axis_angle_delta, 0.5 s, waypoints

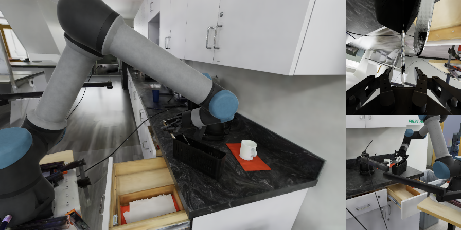R 533 49 188, -36 82 -44, -80 -52 -31, 47. Camera 159 -553 509, 52 78 -36, 84 -54 4

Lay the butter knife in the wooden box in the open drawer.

position: 0.1 0.2 -0.5; rotation: 0.73 0.50 0.47 1.8; gripper: 0.6
